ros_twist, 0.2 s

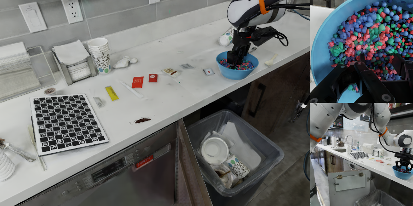R 669 -196 34, -1 0 -100, -15 99 0, 47. Camera 170 510 525, 66 -37 -65, -53 -85 -5

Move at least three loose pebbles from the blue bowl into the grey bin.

twist: {linear: {x: 0.002, y: 0.000, z: -0.001}, angular: {x: 0.00, y: 0.00, z: 0.00}}
gripper: {position: 0.046}
